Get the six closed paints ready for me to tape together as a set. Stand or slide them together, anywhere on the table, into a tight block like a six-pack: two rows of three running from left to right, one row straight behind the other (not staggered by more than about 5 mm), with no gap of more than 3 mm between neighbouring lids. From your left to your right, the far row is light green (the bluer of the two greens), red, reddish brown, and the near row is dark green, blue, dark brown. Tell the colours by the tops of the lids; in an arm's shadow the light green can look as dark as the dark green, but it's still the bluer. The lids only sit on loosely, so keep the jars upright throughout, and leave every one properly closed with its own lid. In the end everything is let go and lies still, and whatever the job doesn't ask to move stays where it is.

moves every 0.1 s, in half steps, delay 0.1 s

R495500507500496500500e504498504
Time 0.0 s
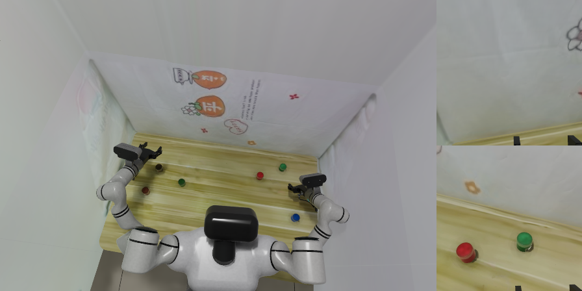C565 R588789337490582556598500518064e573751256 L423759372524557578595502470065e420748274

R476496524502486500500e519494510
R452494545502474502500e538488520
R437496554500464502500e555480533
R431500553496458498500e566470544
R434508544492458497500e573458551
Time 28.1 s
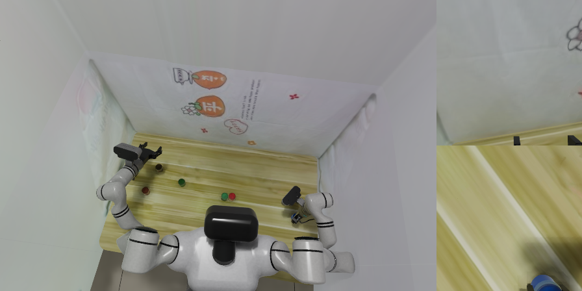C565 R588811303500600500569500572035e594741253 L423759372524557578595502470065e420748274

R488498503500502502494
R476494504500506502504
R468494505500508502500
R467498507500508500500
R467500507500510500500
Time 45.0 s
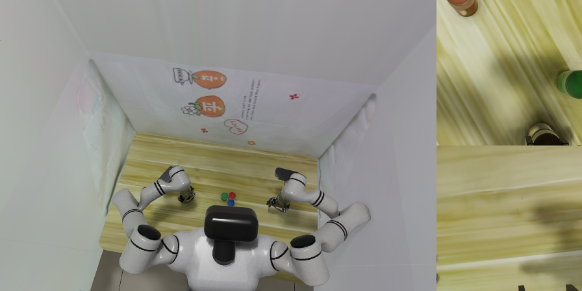C565 R561791311500600500597500476056e605718285 L461811325500600500561500579035e416734300

L570500471500496498500
L569500469500498500500
L569498469500498500500
L570498471500496500500
L568500471
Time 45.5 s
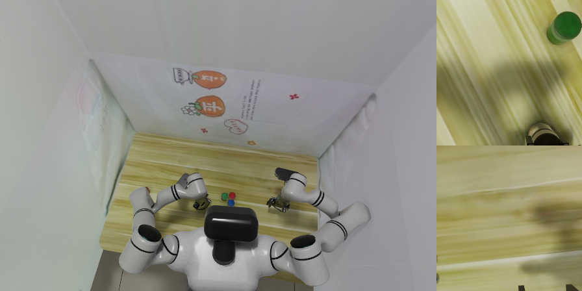C565 R561791311500600500597500476056e605718285 L479811318500600500557500582035e430738302

L567500469500498500500
L567500469500496500500e554490519
L568500471500496498500e552484523
L568498473
L569498469500498500500
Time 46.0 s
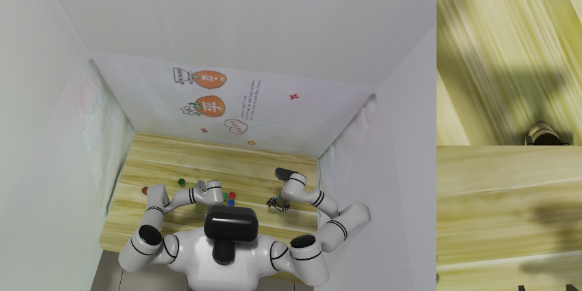C565 R561791311500600500597500476056e605718285 L495811310500600500553500585035e444737304

L569500469500496500500
L570500475500496500500e562472516
L571498481e563456528
L570496499500500500500
L569498511500496500500
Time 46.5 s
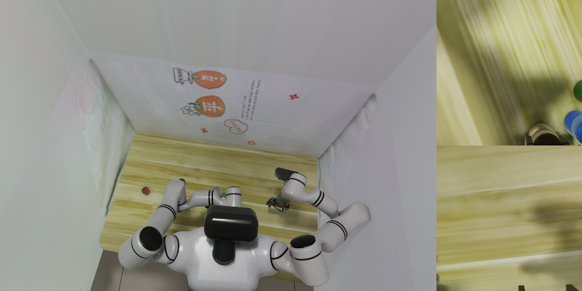C565 R561791311500600500597500476056e605718285 L513812306499600500549501587035e460731307

L561496526
L545496532
L533498529
L521498514
L511498515
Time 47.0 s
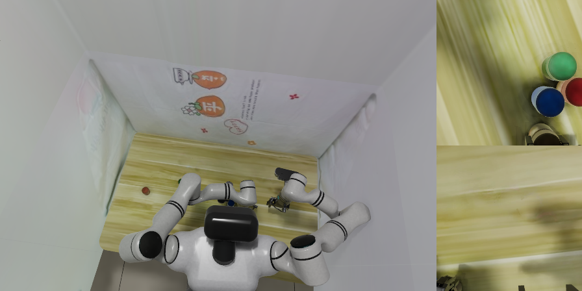C565 R561791311500600500597500476056e605718285 L523811312500600500547500588035e472720310

L508500519
L510500521e513474509
L509498515e511472509
L508496517
L505498516
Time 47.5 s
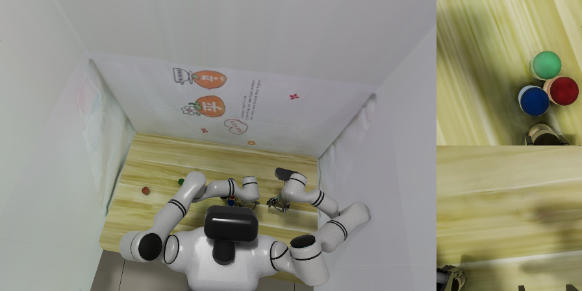C565 R561791311500600500597500476056e605718285 L525811316500600500548500588035e475716310

L503500512
L503500508
L503500510e505484506
L503500506e503484506
L503496506
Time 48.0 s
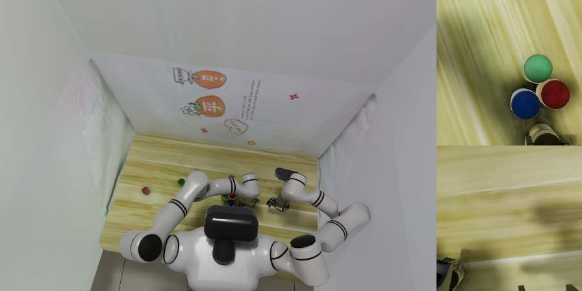C565 R561791311500600500597500476056e605718285 L526811319500600500548500588035e476714310

hold
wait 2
L490500501
L480502502
L476504502
L478502504
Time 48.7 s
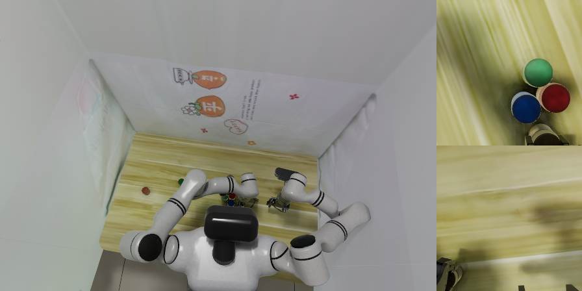C565 R561791311500600500597500476056e605718285 L524811318500600500548500588035e474713312

L484502504
L486502503e489484513
L490502501e495482511
L494500503
hold
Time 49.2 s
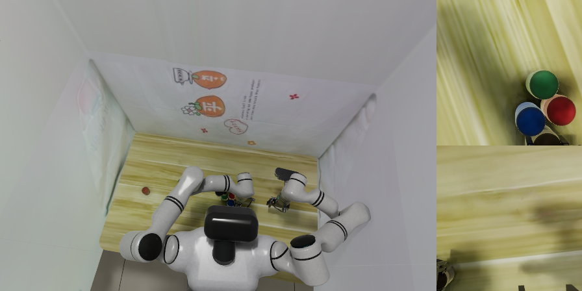C565 R561791311500600500597500476056e605718285 L520812319500600500548500588035e471712314

hold
L498500500500500500515
L498500500500500500515
L500500500500500500511
hold
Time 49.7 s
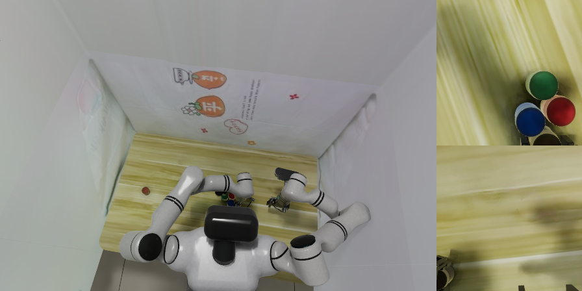C565 R561791311500600500597500476056e605718285 L520812319500600500548500588049e471711315

hold
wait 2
L506494495
L511488493
L523476486
L531468483
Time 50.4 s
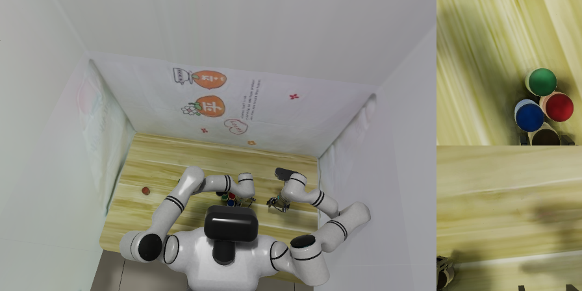C565 R561791311500600500597500476056e605718285 L522809318500600500548500588049e473709314

L533460483500500500507e530464495
L533456483500500500507e528458495
L523466492502500498505
L510482497
L502492500
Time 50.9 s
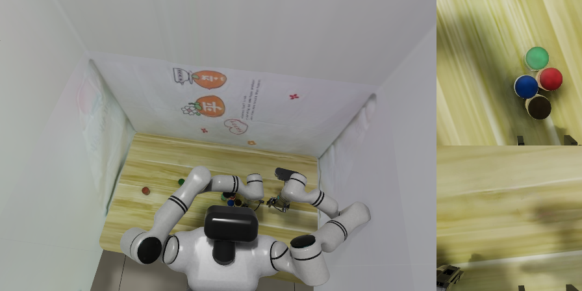C565 R561791311500600500597500476056e605718285 L528801314500600500547500588056e478704313

L502496500
hold
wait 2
L500498502e500500500
L493496511498500498500e487502509
L480494524496500496500e468506519
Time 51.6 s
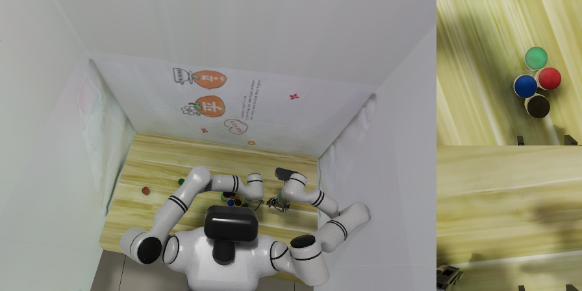C565 R561791311500600500597500476056e605718285 L528800315501600499548500588056e475704315

L468494541495498494500e447508529
L453494555497494492500e427512535
L436496564497494490500e409516535
L414500570497494490500e392520530
L395504574499490492500e379524519
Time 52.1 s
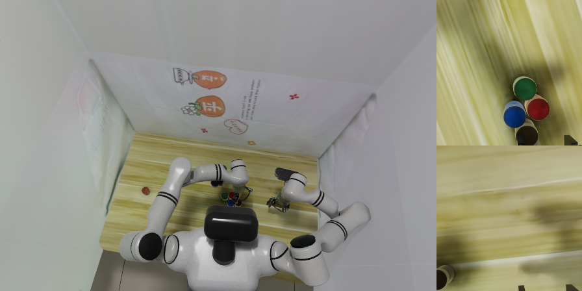C565 R561791311500600500597500476056e605718285 L515799328509600496547499588056e457707320

L372510572504490496500e370526506
L349516565506490499500e363526491
L330518554506490501500e357524475
L317520537507490505500e360520459
L307522520507490511500e366512444
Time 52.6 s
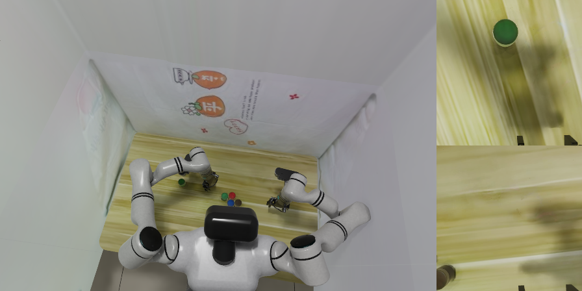C565 R561791311500600500597500476056e605718285 L478802342510599501542494591056e424712317

L305520500505490514500e377506433
L310514484504492516500e391500426
L320508469504496520500e406492423
L340504461502498520500e423488425
L361500457500498518500e437484432
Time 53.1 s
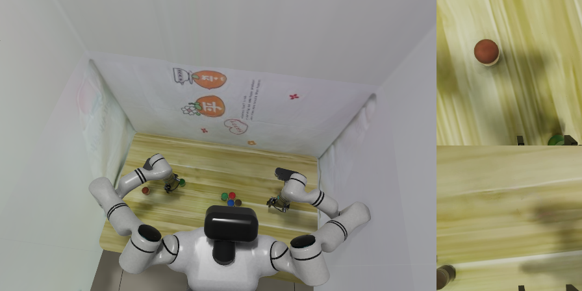C565 R561791311500600500597500476056e605718285 L433805338496600506540496592056e398712301

L388498458500498516500e452484442
L418496466499500512500e466486455
L450496481501500508500e479490472
L479498494e491496489
L494500499
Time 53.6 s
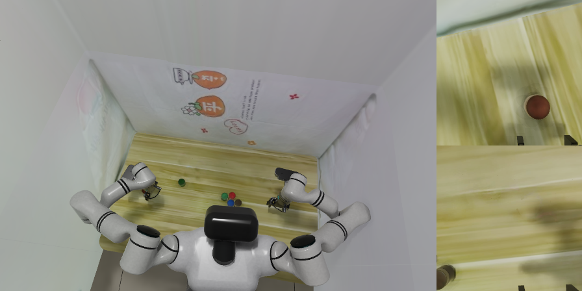C565 R561791311500600500597500476056e605718285 L415804331487599506539500592056e389710291

hold
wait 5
L486508505
L475514512
L459522516
L454530518
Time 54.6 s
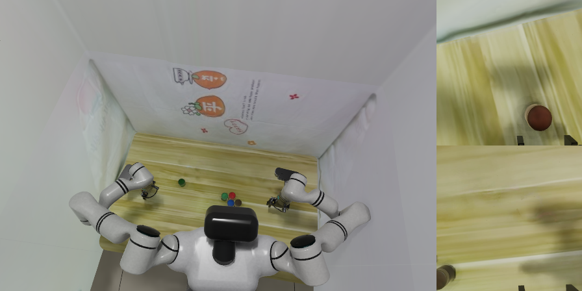C565 R561791311500600500597500476056e605718285 L411806333487599506540500592056e389710290

L463528512498498498494
L478524506498498498494
L490516503500500498493
L494512501
L496506498500500500488
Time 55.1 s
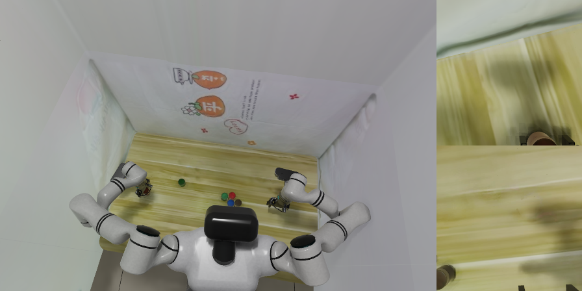C565 R561791311500600500597500476056e605718285 L403811336487599506540499592048e389711289

L500504498498498500488
L502502498498500500488
L504502498500500500488
L504502498500500500488
L500502498500500500488
